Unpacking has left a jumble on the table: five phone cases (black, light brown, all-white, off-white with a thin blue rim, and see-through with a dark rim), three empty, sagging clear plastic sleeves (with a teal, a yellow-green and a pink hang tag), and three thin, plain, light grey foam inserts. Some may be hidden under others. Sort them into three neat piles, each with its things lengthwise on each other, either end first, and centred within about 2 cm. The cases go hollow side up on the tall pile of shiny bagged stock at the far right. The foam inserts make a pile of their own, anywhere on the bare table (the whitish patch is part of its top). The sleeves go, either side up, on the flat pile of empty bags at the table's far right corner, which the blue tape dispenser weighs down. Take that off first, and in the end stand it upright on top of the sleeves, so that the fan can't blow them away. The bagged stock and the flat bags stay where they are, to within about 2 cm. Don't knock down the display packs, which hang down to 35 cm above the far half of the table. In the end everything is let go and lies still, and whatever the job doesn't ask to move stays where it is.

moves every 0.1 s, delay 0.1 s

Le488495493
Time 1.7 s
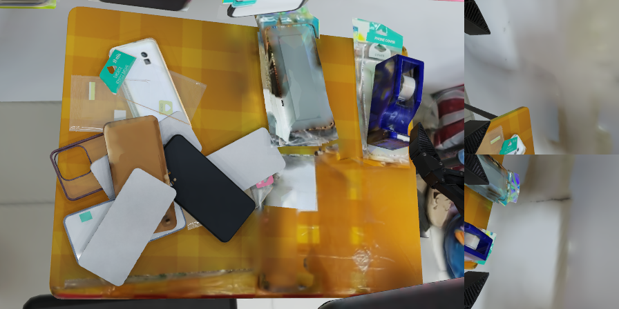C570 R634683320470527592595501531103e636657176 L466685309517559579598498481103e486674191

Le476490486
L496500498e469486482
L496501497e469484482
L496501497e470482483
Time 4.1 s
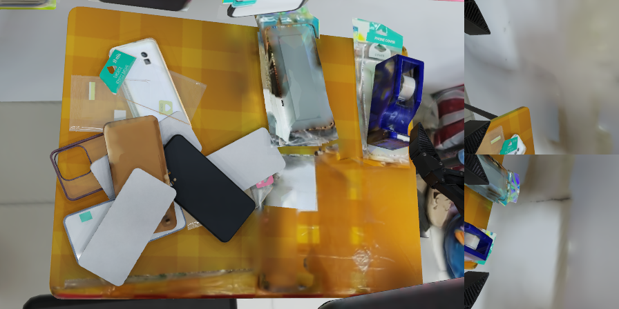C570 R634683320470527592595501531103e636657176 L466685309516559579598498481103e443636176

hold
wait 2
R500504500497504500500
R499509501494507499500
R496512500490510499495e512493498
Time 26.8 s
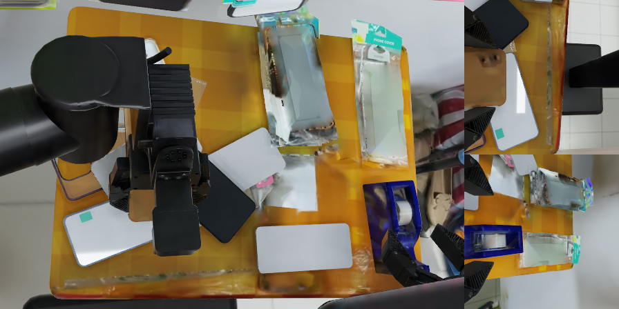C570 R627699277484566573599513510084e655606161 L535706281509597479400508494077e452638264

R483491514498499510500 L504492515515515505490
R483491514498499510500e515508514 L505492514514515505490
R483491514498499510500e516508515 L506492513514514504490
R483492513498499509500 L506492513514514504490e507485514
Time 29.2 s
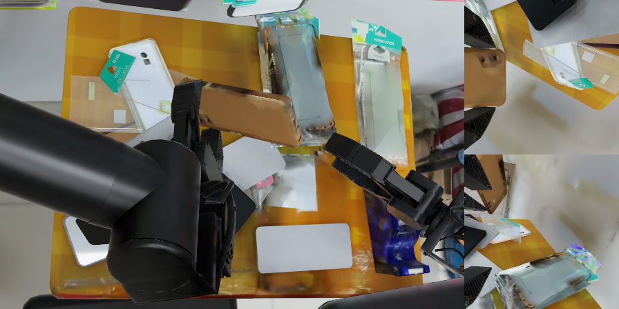C570 R587685303430542558549587496094e677631197 L547688315522552582456430556077e464618281

R482493512497499511500 L503494511514513505490
R483492512498499510500 L503495511513513505490
R483492512498500510500 L502494511513513505490
R483492512498500511500 L502494511514513505490
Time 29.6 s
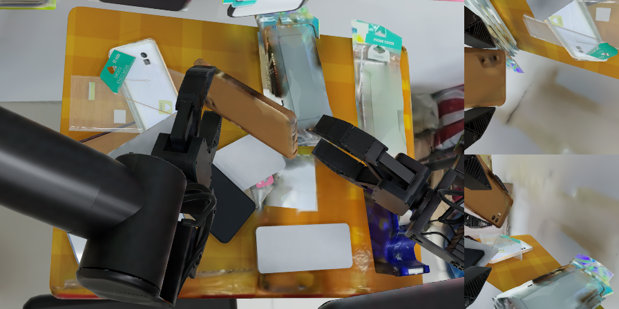C570 R580682307424534556536593492094e677636204 L550685320535536586470417547077e462616280

R483492512497500511500 L502494512514513506490
R483492512497500511500 L502495512513513506490
R488494508499500506500 L501497508508508503490
R490495507499500506500 L500498507507506503490
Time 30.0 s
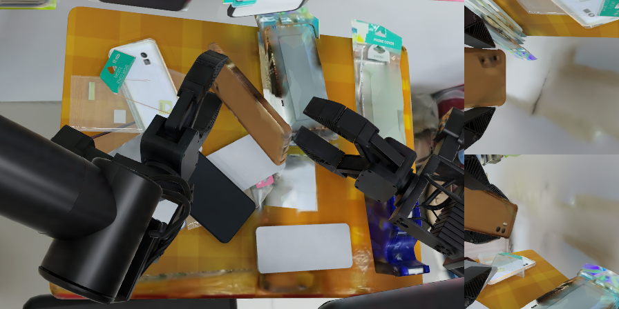C570 R574680311420525555522597487094e674642209 L551683324549523584483408535077e461612280

R489494507499500507500 L503496507508508503490
R489495508499500507500 L502496508508508503490
R493495505499500504500 L500498505505505502490
R495496504499500503505 L500499504504504502490
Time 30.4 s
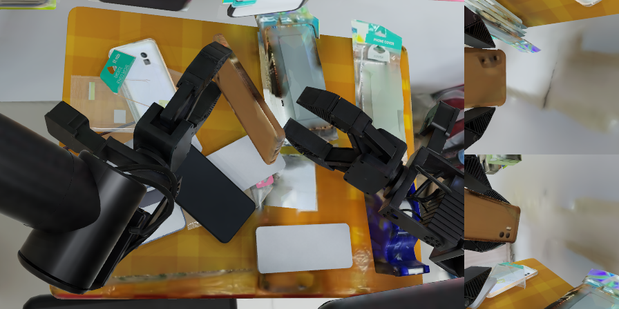C570 R571679314418520554514598485094e672646211 L552681327556516581489404527077e462609281

R494496504499500504505 L502498504505504502490
R493497504500500504500 L502498504505504502490
R494496504500500504500 L502498503504504501490
R494496503499499503500 L501498504504504501490
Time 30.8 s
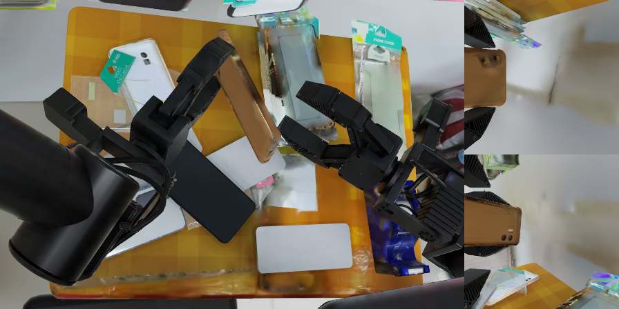C570 R569678315418517554510598484099e671648212 L553681328560512579492403521077e463607282

R494496504499500503500 L501498504504504502490
R495497503 L501499503503503502490
R497498501
hold
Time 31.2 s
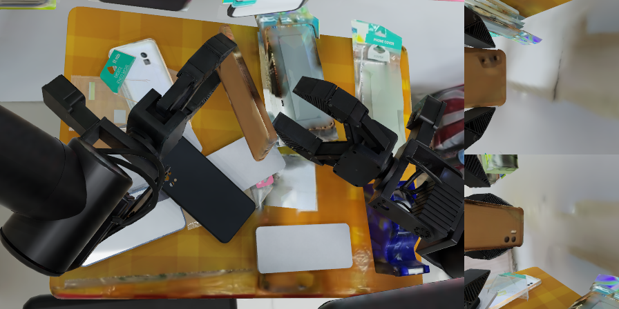C570 R567677316417515554507598483099e669650213 L553680329564510577495402517077e463606282

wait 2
R493500505
R486501509501499501500
R479501512
R476500512
